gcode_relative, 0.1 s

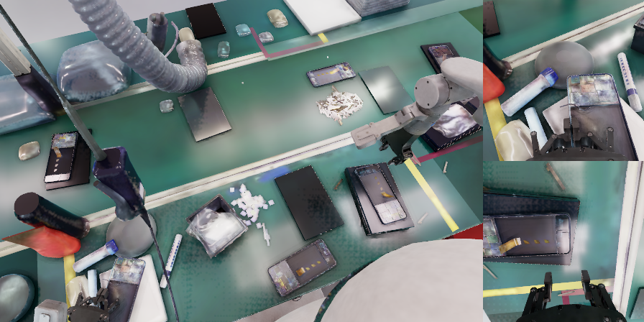R 356 -394 118, 0 -4 -100, 100 -5 0, 38. L 272 386 63, 73 -39 -56, -47 -88 0, 2. Camera 131 100 789, 44 -15 -89, -33 -94 0

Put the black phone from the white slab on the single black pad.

T1 G91 G1 X0.0 Y0.0 Z0.0 A0.0 B0.0 C0.0 S39.4
T2 G91 G1 X0.0 Y0.0 Z0.0 A0.0 B0.0 C0.0 S0.0
